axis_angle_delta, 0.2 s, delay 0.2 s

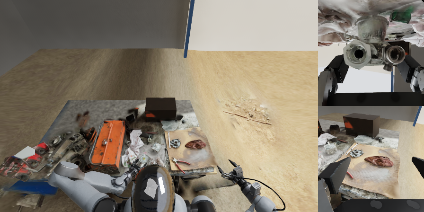R 307 -450 294, 89 37 -26, 39 -92 3, 98. L 408 122 79, 78 -48 -40, 52 85 -1, 70. Camera -95 -19 1244, 71 1 -71, 1 -100 0

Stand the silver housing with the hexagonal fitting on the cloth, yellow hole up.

left position: -0.1 -0.1 -0.7; rotation: -0.49 -0.71 -0.51 0.7; gripper: 2.9
